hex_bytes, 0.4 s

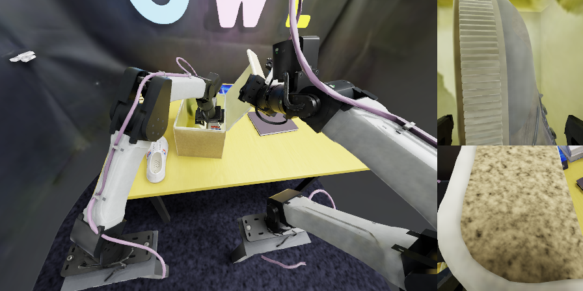R 116 238 418, -21 47 86, 90 44 -2, 55. L 9 478 561, 21 92 33, 98 -20 -5, 76. Camera 549, 6 75 66, 100 -8 0

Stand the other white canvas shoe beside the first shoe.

8008008008008008006277FF8017FB800800800275
